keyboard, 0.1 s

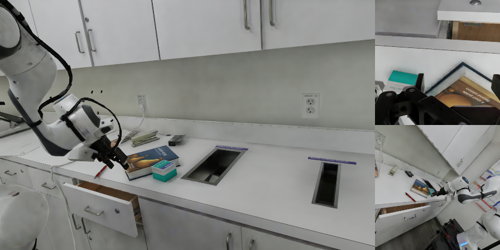R -319 420 914, 32 91 27, -83 13 54, 88. Camera 506, -3 28 96, 99 11 0

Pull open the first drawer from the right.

> a16 f5 w1 i1 j1
